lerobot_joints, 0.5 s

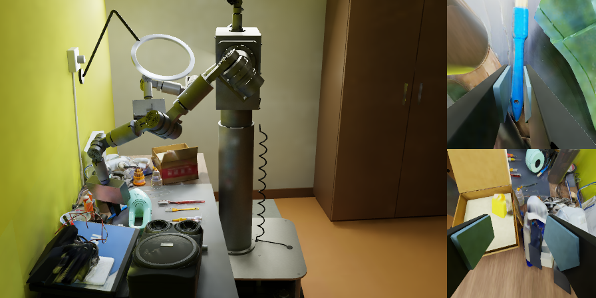R joints 141 -79 -105 -56 65 103 -83, 409 -144 204, -13 68 -72, 98 19 0, 59. L joints -135 -87 135 -23 -56 67 106, 483 336 27, -13 -27 -95, -92 40 1, 13. Torso joints 65. Base. Camera 63 1986 883, 0 -94 -34, -100 0 0
{"right_j1.pos": 141.3, "right_j2.pos": -78.8, "right_j3.pos": -105.2, "right_j4.pos": -55.6, "right_j5.pos": 64.8, "right_j6.pos": 103.4, "right_j7.pos": -83.4, "right_grip.pos": 72, "left_j1.pos": -135.3, "left_j2.pos": -87.2, "left_j3.pos": 135.4, "left_j4.pos": -23.0, "left_j5.pos": -55.6, "left_j6.pos": 66.7, "left_j7.pos": 106.1, "left_grip.pos": 15, "t1.pos": 64.6, "forward.pos": 0.0, "left.pos": 0.0, "turn_left.pos": 0.0}

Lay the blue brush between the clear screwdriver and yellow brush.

{"right_j1.pos": 141.2, "right_j2.pos": -78.8, "right_j3.pos": -105.2, "right_j4.pos": -55.7, "right_j5.pos": 64.8, "right_j6.pos": 103.5, "right_j7.pos": -83.3, "right_grip.pos": 74, "left_j1.pos": -134.1, "left_j2.pos": -84.7, "left_j3.pos": 138.5, "left_j4.pos": -28.1, "left_j5.pos": -57.9, "left_j6.pos": 67.2, "left_j7.pos": 103.1, "left_grip.pos": 0, "t1.pos": 61.7, "forward.pos": 0.0, "left.pos": 0.0, "turn_left.pos": 0.0}
